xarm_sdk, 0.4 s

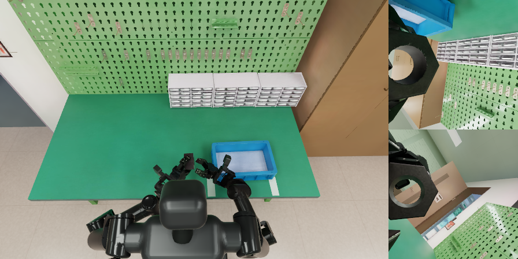R 419 -38 247, 28 90 34, 82 -4 -57, 107. L 428 -19 257, 77 -64 -1, 8 9 99, 86. Camera -161 -39 1403, 57 0 -82, -1 -100 0
right.set_servo_cartesian([418.6, -38.4, 246.5, -59.4, -48.3, -41.4])
right.set_gripper_position(845)
left.set_servo_cartesian([428.0, -19.1, 256.8, 90.5, 6.8, 50.1])
left.set_gripper_position(684)

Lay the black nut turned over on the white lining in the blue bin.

right.set_servo_cartesian([424.0, -15.5, 252.9, -59.7, -48.4, -41.1])
right.set_gripper_position(848)
left.set_servo_cartesian([428.0, -19.2, 256.9, 90.5, 6.7, 50.2])
left.set_gripper_position(551)
